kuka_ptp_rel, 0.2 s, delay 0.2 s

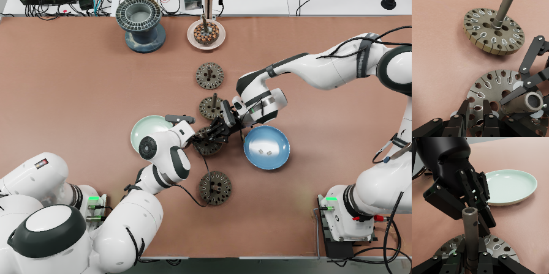R joints -5 52 57 -125 86 164 -150, 266 18 57, -27 82 -51, 96 22 -15, 18. L joints 41 -51 -121 -137 -124 163 32, 271 70 49, 42 -36 -83, -23 -93 29, 21. Camera -93 25 1043, 34 0 -94, 0 -100 0

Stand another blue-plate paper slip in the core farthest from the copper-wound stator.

R: PTP_REL {A1 -1.27, A2 -0.76, A3 0.54, A4 -1.14, A5 -0.63, A6 -0.34, A7 0.38}
R: GRIP(50.4)
L: PTP_REL {A1 -4.26, A2 2.73, A3 4.39, A4 -2.73, A5 1.64, A6 -1.58, A7 4.38}
L: GRIP(20.5)
